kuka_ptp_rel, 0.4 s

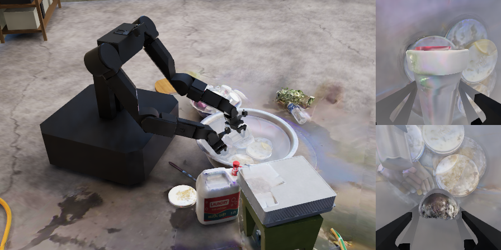R joints -31 -9 27 -39 0 18 38, 509 58 100, 38 35 -86, 70 -71 2, 68. L joints 38 -3 0 30 45 37 -31, 555 270 78, 36 6 -93, 79 -55 27, 81. Camera 871 -1465 1331, -28 78 -56, 94 34 0

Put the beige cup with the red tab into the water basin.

R: PTP_REL {A1 -3.03, A2 -1.71, A3 0.63, A4 9.31, A5 0.85, A6 -0.81, A7 -6.15}
R: GRIP(28.5)
L: PTP_REL {A1 0.12, A2 0.05, A3 -0.01, A4 -0.17, A5 -0.05, A6 0.01, A7 0.08}
L: GRIP(39.9)
